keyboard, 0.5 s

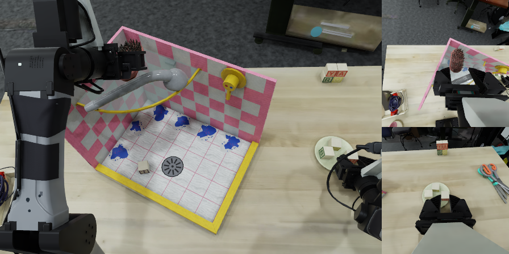R 395 808 342, 9 51 86, 99 0 -10, 28. L -197 493 454, 16 72 68, 99 -11 -12, 73. Camera 843, -7 87 49, 100 7 0

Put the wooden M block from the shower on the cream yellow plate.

R> d3 f9 w7 k1 j1 x10 L> x1
